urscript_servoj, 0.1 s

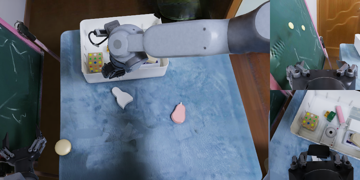R joints -134 -61 83 87 159 -27 43, 590 -130 139, 30 2 -95, 4 -100 -1, 61. L joints 77 -74 -30 -115 -14 25 -1, 535 219 132, 94 -13 -30, -14 -99 0, 90. Camera 127 22 1016, 39 -19 -90, -44 -90 0
servoj([-2.3405, -1.0596, 1.4497, 1.5239, 2.7736, -0.4684, 0.7443]) # right
rq_move(81) # right
servoj([1.3398, -1.2924, -0.5153, -2.0082, -0.2527, 0.4437, -0.0231]) # left
rq_move(0) # left

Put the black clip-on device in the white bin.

servoj([-2.3897, -1.0771, 1.4849, 1.4019, 2.7785, -0.4961, 0.7622]) # right
rq_move(198) # right
